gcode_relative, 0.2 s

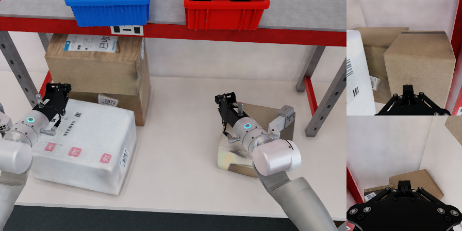R 666 -87 226, 86 40 -33, -32 -10 -94, 0. L 648 303 253, 96 -15 -25, 25 0 97, 0. Camera 107 -17 868, 61 5 -79, 9 -100 0

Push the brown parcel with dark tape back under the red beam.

T1 G91 G1 X-13.6 Y-44.3 Z-11.3 A-2.2 B0.9 C-1.3 S0.0
T2 G91 G1 X2.7 Y-31.9 Z-3.0 A0.3 B-0.2 C2.2 S0.0
